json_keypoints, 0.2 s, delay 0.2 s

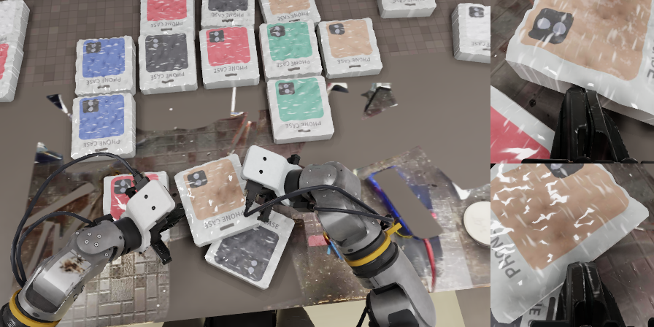R 306 -13 55, 18 65 -74, 97 -26 0, 0. L 265 95 53, 52 -59 -61, -75 -66 0, 0. Camera 101 -14 680, 37 2 -93, 4 -100 0
{"right": {"points": [284.4, -91.4, 142.9, 296.0, -10.4, 54.7, 315.3, -15.5, 54.7]}, "left": {"points": [202.0, 165.5, 126.9, 257.4, 88.1, 53.1, 272.4, 101.3, 53.2]}}

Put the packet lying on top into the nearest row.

{"right": {"points": [280.3, -112.8, 144.0, 292.7, -31.8, 55.7, 311.9, -37.4, 55.5]}, "left": {"points": [208.8, 136.4, 126.6, 258.1, 54.2, 53.6, 274.0, 66.4, 53.5]}}
